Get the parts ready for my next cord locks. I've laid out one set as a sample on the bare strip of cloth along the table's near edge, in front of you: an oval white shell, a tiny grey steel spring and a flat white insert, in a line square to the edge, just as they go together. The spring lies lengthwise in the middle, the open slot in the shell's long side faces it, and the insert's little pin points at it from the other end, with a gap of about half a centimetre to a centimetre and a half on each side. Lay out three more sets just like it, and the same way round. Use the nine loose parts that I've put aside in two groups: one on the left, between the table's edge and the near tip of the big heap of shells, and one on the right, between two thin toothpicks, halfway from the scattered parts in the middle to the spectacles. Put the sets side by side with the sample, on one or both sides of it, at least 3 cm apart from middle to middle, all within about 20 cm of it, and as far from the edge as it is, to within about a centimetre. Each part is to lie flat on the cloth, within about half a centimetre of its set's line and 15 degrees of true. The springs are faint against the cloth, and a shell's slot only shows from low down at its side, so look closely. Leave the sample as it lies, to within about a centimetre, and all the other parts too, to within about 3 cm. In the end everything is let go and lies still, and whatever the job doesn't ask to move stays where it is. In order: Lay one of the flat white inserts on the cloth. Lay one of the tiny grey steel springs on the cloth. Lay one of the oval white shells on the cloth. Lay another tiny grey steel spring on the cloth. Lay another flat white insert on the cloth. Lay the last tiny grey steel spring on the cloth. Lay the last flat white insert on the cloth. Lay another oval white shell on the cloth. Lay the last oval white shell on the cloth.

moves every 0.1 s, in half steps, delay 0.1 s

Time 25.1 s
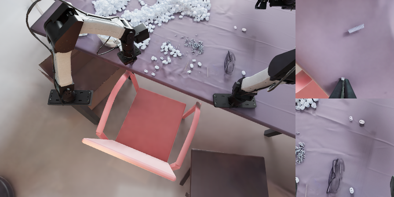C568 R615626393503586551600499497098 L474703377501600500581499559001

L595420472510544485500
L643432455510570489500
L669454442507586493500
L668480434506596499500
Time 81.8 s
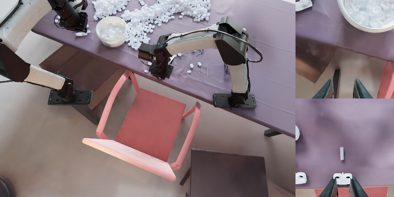C568 R513702356503600499591497459015 L425655390507596528599498484022

R495498505
R495498505
R495498505
R495498505
R496498503
R496498503
R497498504
R497498504
R497498504
R497498504
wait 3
R501498504
R505498509
R505498507
R505498507
R505498507
R505498507
R505498507
R505498505
R505498505
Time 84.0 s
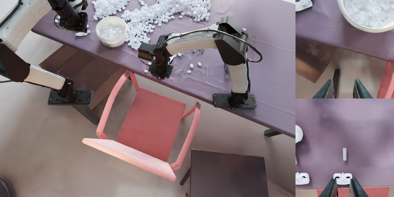C568 R513702357502600500591498458015 L425655390507596528599498484022

R504498503
hold
hold
hold
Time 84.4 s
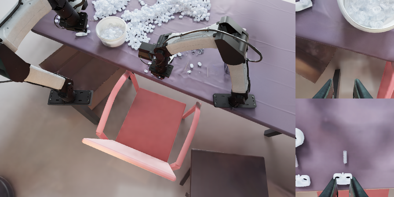C568 R513702357502600500591498458015 L425655390507596528599498484022

hold
hold
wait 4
R502498498500502500518
R502498498500502500518
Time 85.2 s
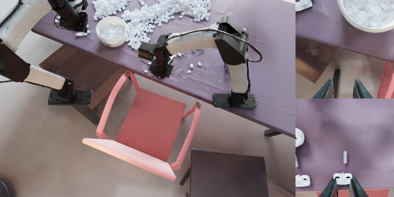C568 R513702357502600500591498458018 L425655390507596528599498484022

R502498498500502500511
hold
R496480501501500504500
R492462503505500511500
R489444507506500517500
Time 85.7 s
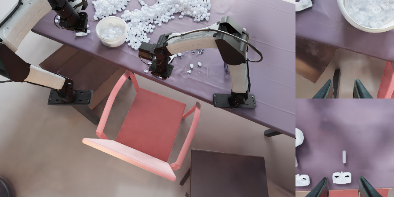C568 R513701357502600500591498458032 L425655390507596528599498484022

R491436507508498519500
R525454511508488513484
R557474514507476505484
R600490521512458500492
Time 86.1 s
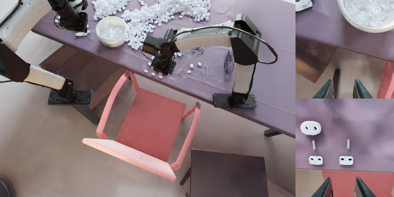C568 R515693358493600504591508460021 L425655390507596528599498484022

R621494528516444500500
R643494531518434498500
R649494534521426497500
R641500531519422494500
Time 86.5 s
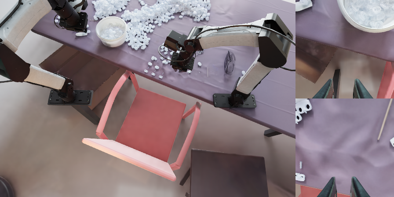C568 R538692362491599509598510481017 L425655390507596528599498484022

R631504528519418492500
R601518517510418487500
R574530506502418484500
R539538495492430483500
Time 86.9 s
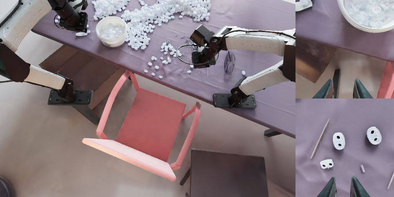C568 R560692367491599513599507513017 L425655390507596528599498484022

R520540489488446486500
R502530488489464492500
R497522490490478497500
R495512491492488499500
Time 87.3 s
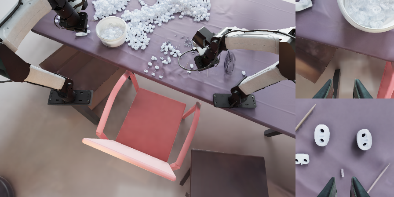C568 R564697367496599509593500536017 L425655390507596528599498484022

R493510493494492501500
R493510493494496501500
R493510493492496501500
R495508493494498499500
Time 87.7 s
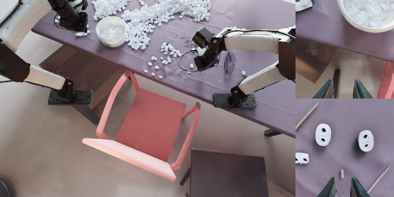C568 R564697367496600509592500539017 L425655390507596528599498484022

R495504495
R494500499
R496498499
hold
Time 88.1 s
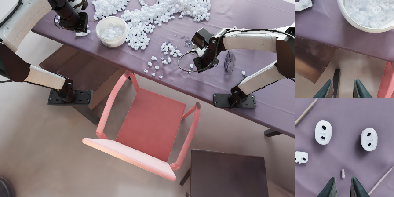C568 R564698366497600507592500540017 L425655390507596528599498484022

hold
R498498502
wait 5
R496506499498498498500
R494514499495496495500
R497520496491496493500
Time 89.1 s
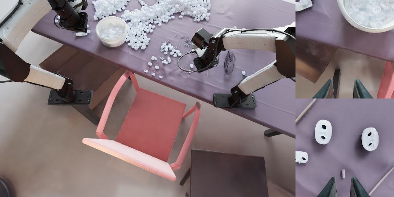C568 R564699366497600505592500540017 L425655390507596528599498484022

R499520496493496493500
R496512497494498497500
R496508499
R496504499
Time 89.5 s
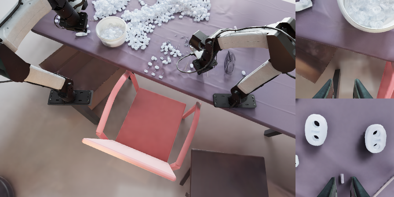C568 R565702365502600501591498540017 L425655390507596528599498484022

R496504499
R496504499
R496504499
R496504499
R496504499
R496504499
R498504498
R498504498
R498504498
R498504498
R498504498
R498504498
R498502498
hold
R498500498498498498495
R498502498498498498495
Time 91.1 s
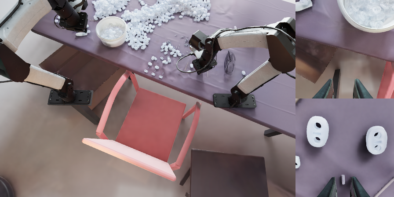C568 R565702365501600501591499540016 L425655390507596528599498484022

R500502500500498498495
R502502500500498498495
R502502500500498498495
R504502499500498498495
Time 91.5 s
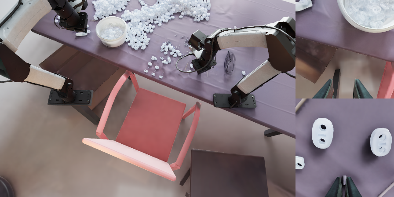C568 R564702365500600500591500541005 L425655390507596528599498484022

R504502499
R504502497
R497484504507500505500
R490464511515500512500
R482446516522502519500
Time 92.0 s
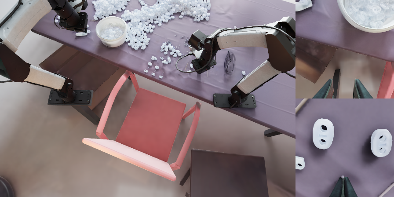C568 R564702365500600501591500541001 L425655390507596528599498484022

R475436519525504524500
R449444503514520518500
R424454492502536514500
R389466483492560511500
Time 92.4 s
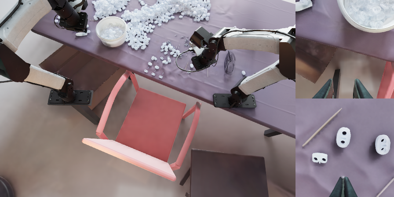C568 R558695366491599509591505541001 L425655390507596528599498484022

R370478477487580508500
R365494472483592506500
R368502474485600504500
R402514481486602498500
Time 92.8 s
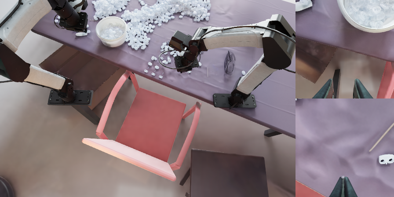C568 R536694361491599506599508514001 L425655390507596528599498484022

R431524485487602492500
R471526494489586490500
R488524498493568491500
R500514502497544494500
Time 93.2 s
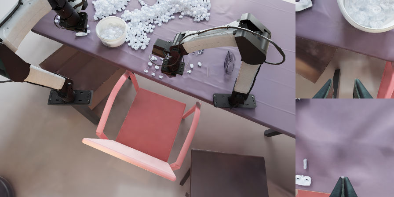C568 R526700358499600501596501473001 L425655390507596528599498484022

R500508502499528496500
R497500504500518498500
R496496503500512500500
R496496503500508500500
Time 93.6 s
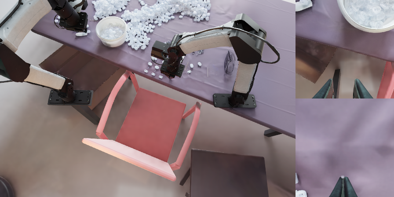C568 R526702357502600500592498461001 L425655390507596528599498484022

R496496503500506500500
R496496503502506500500
R496496503502506500500
R497496504
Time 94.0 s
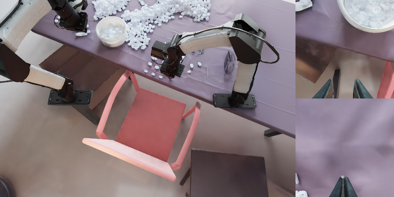C568 R526702357502600499591498459001 L425655390507596528599498484022

R497496504
R500496502
R500496502
R500496502
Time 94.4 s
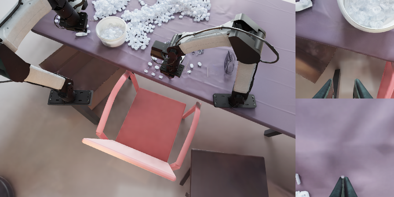C568 R526702357502600499591498458001 L425655390507596528599498484022

hold
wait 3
R500498502500500500522
R500498500500500500522
R500498500500500500513
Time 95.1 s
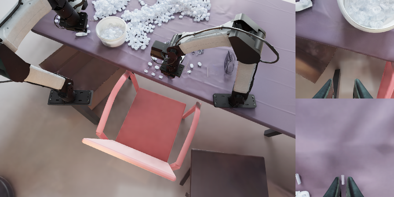C568 R526702358502600500591498458015 L425655390507596528599498484022

R500498500
R494480503503500506500
R487462506506500513500
R487444508508498519500
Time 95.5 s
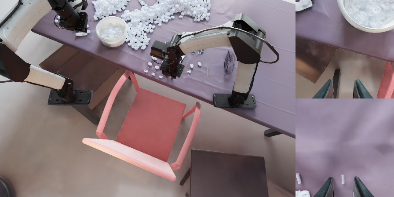C568 R526701358502600500591498458022 L425655390507596528599498484022

R488430511511496524500
R525444522512476518511
R566464531515456510511
R610490539516434498505
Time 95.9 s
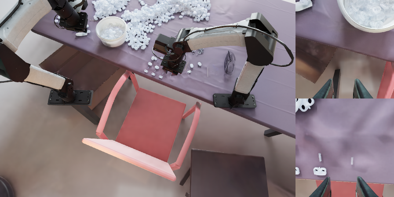C568 R526692359492600505592509462030 L425655390507596528599498484022

R629502545517418492500
R614518535512406487500
R596532523508398485500
R560542504500410486500
